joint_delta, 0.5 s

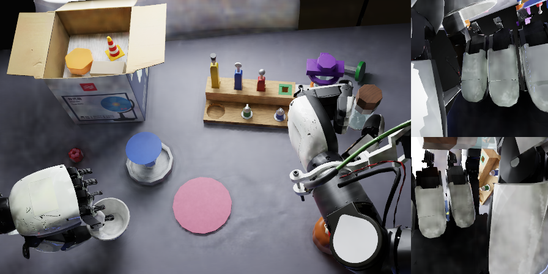R joints -37 -66 41 -111 -57 -28, 475 -191 145, 46 -53 -71, -75 -66 0, 26, tips 40 97 67, 43 45 73, 22 73 5, 37 71 -9, 48 71 -25. L joints 80 -54 73 28 -82 41, 326 226 44, -49 -53 -69, 50 -82 27, 2, tips 45 -84 65, 44 -55 68, 22 -72 11, 34 -72 -3, 47 -70 -18. Camera 136 -7 712, 47 7 -88, 1 -100 -8

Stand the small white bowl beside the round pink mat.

R500500500500500500491t500500500i500500500l500500500 L416535390595570514498t500500500i500500500
